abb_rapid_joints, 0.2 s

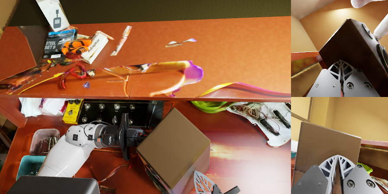R joints 34 94 -63 -116 28 -42 65, 216 -190 168, 80 55 22, 52 -83 18, 0. L joints 80 -68 -62 -80 -27 -45 -72, 320 -51 169, -10 -97 23, -85 -4 -52, 0. Camera 8 -204 964, 49 20 -85, 10 -98 -17
T_ROB_R: MoveAbsJ [33.5,94.4,-62.9,-116.3,28.4,-41.6,65.1], vmax, fine, tool0;
T_ROB_R: g_MoveTo 0.0;
T_ROB_L: MoveAbsJ [80.1,-68.3,-62.0,-80.0,-27.0,-45.4,-71.9], vmax, fine, tool0;
T_ROB_L: g_MoveTo 0.0;

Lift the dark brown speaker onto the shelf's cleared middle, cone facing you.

T_ROB_R: MoveAbsJ [33.9,94.3,-63.3,-116.5,28.5,-41.4,65.2], vmax, fine, tool0;
T_ROB_L: MoveAbsJ [80.3,-68.4,-61.7,-80.5,-26.8,-45.3,-71.7], vmax, fine, tool0;
